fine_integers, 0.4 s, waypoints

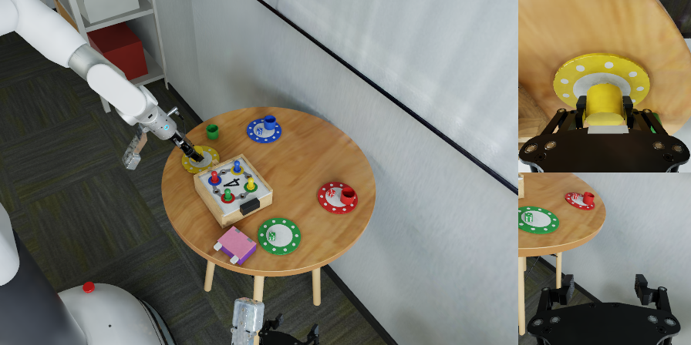R 453 -393 120, 85 37 -39, 51 -78 36, 66. L 511 187 35, 49 1 -87, -1 100 0, 36. Camera 223 -614 911, 35 56 -75, 86 -51 2
45282,-39316,11958,-23998,-10307,-17378,6589,51097,18699,3535,-83,26249,69,3602

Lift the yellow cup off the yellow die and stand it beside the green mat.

46015,-27413,15563,-20597,-7234,-15550,5794,51204,15705,9355,-3159,24906,-4146,2392
